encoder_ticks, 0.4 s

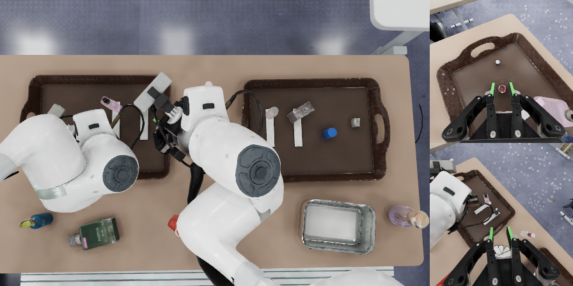R joints 30 22 12 -101 6 158 -18, 594 105 180, 39 50 -77, 79 -61 0, 38. L joints 33 21 -53 -125 72 122 -127, 580 351 33, 32 56 -76, 87 -50 0, 38. Camera 465 13 854, 10 -3 -99, 0 -100 3
2385,2298,2185,897,2120,3850,1848,38,2424,2281,1443,621,2862,3438,604,38

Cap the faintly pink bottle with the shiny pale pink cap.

2385,2298,2185,897,2120,3850,1848,38,2417,2293,1451,623,2872,3439,594,0
